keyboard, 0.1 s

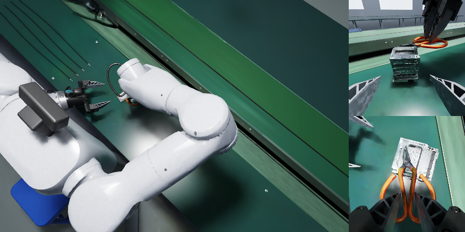R -161 873 360, -17 97 20, 79 1 61, 21. L -294 912 375, 87 34 35, 37 0 -93, 82. Camera 1017, 0 96 29, 100 0 0

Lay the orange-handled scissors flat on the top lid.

R> a8 f3 w13 e1 x21
